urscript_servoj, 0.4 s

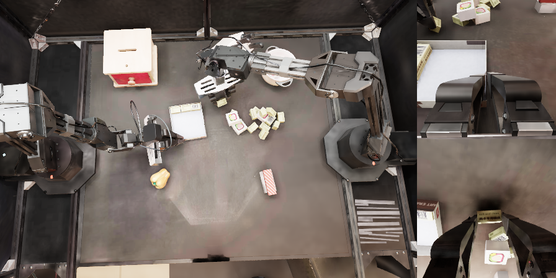R joints -26 35 -11 6 74 41, 185 -41 23, -18 -7 -98, 34 -94 1, 31. L joints 10 14 66 4 -53 1, 54 95 28, 10 -90 -43, -99 -11 1, 1. Camera -146 15 917, 22 -1 -98, -4 -100 0
servoj([-0.4573, 0.6130, -0.1999, 0.1089, 1.2859, 0.7217]) # right
rq_move(122) # right
servoj([0.1706, 0.2405, 1.1514, 0.0741, -0.9285, 0.0116]) # left
rq_move(252) # left

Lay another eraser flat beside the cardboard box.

servoj([-0.4569, 0.6070, -0.2001, 0.1140, 1.2818, 0.7189]) # right
rq_move(171) # right
rq_move(255) # left
